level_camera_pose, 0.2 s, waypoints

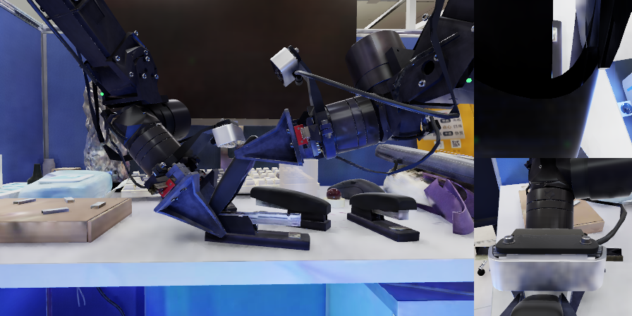R 12 9 377, -95 26 19, 20 2 98, 27. L -19 98 386, 68 71 -16, -21 -3 -98, 45. Camera 117, 0 4 100, 100 0 0
R503502344405526519520502598027 L495524346568571484479497402045

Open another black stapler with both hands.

R503502345407530520521502598017 L493523347567572484480497402045
